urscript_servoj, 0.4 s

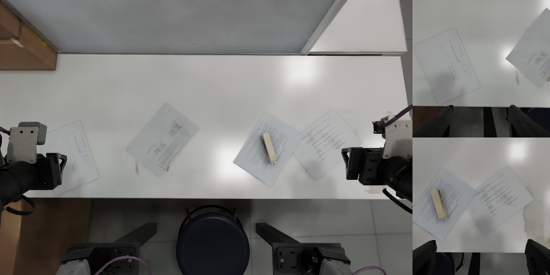R joints -10 73 87 -75 -5 -10, 281 -345 308, 48 0 -88, 1 -100 0, 75. L joints 9 72 84 -77 3 8, 267 344 290, 42 1 -91, 1 -100 -1, 45. Camera 203 -3 871, 19 0 -98, 0 -100 0
servoj([-0.1810, 1.2818, 1.5158, -1.3153, -0.0945, -0.1701]) # right
rq_move(41) # right
servoj([0.1617, 1.2626, 1.4578, -1.3388, 0.0559, 0.1431]) # left
rq_move(126) # left

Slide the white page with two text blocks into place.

servoj([-0.0324, 1.2664, 1.3179, -1.1450, -0.0306, -0.0641]) # right
rq_move(43) # right
servoj([-0.0845, 1.1967, 1.1793, -1.0975, -0.1381, -0.2391]) # left
rq_move(140) # left
